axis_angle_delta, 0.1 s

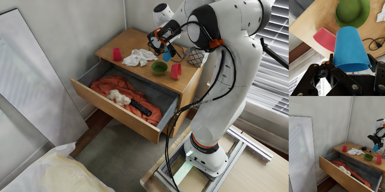R 479 -332 201, -3 -36 -93, 89 -43 13, 73. Camera -41 436 888, 44 -44 -78, -71 -70 0

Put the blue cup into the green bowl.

position: 3.8 1.0 -0.1; rotation: -0.73 0.57 0.38 13.2; gripper: 3.3
